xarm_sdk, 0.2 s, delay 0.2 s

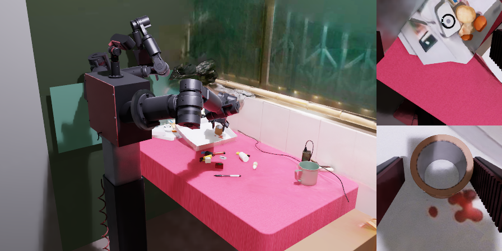R 681 156 69, 43 50 -75, 57 -80 -20, 59. L 377 467 358, 30 3 -95, 62 -76 17, 86. Camera -724 -1443 861, 55 76 -34, 81 -59 0
right.set_servo_cartesian([680.8, 156.5, 68.5, -165.3, -39.0, 26.2])
right.set_gripper_position(586)
left.set_servo_cartesian([376.8, 466.9, 358.3, 170.0, -14.3, 41.6])
left.set_gripper_position(850)

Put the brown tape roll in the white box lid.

right.set_servo_cartesian([673.8, 149.1, 90.6, -165.5, -38.6, 26.4])
right.set_gripper_position(603)
left.set_servo_cartesian([376.8, 469.7, 358.3, 170.0, -14.3, 41.6])
